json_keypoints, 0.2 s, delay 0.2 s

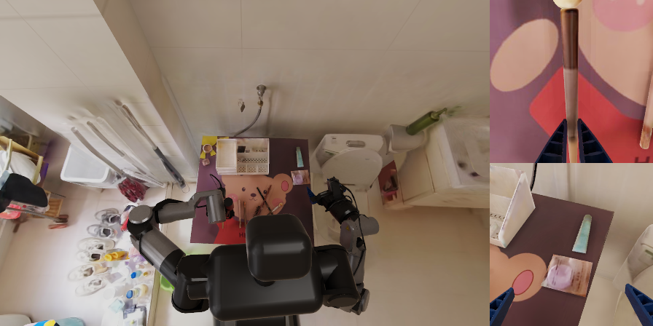R 343 -301 166, 78 25 -57, 29 -96 -2, 101. L 251 150 40, 5 0 -100, -3 -100 0, 9. Camera 36 49 1273, 37 -2 -93, -7 -100 -1
{"right": {"points": [249.9, -331.1, 235.2, 325.6, -243.2, 167.4, 361.3, -358.8, 165.3]}, "left": {"points": [245.4, 149.8, 159.4, 250.7, 135.2, 39.5, 251.6, 163.9, 39.5]}}

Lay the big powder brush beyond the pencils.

{"left": {"points": [246.1, 149.5, 144.5, 251.8, 139.1, 24.7, 252.5, 159.1, 24.6]}}
